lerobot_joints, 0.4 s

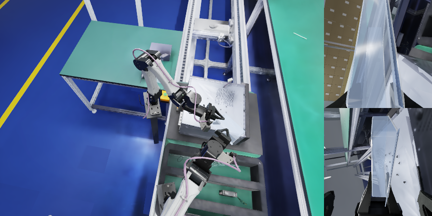R joints 44 56 50 -16 5 94, 258 -78 308, 72 58 -39, -32 -22 -92, 90. L joints -51 76 39 26 -18 67, 303 18 264, 83 -53 -18, -32 -20 -93, 31. Camera -42 -271 1035, 8 46 -88, 99 -17 0
{"right_j1.pos": 44.1, "right_j2.pos": 56.4, "right_j3.pos": 49.9, "right_j4.pos": -16.2, "right_j5.pos": 4.7, "right_j6.pos": 93.5, "right_grip.pos": 100, "left_j1.pos": -51.0, "left_j2.pos": 76.1, "left_j3.pos": 39.0, "left_j4.pos": 26.4, "left_j5.pos": -18.4, "left_j6.pos": 66.6, "left_grip.pos": 34}

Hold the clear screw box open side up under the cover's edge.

{"right_j1.pos": 42.8, "right_j2.pos": 59.9, "right_j3.pos": 48.9, "right_j4.pos": -11.4, "right_j5.pos": 3.3, "right_j6.pos": 93.3, "right_grip.pos": 89, "left_j1.pos": -51.2, "left_j2.pos": 75.7, "left_j3.pos": 39.0, "left_j4.pos": 26.1, "left_j5.pos": -18.2, "left_j6.pos": 66.6, "left_grip.pos": 0}
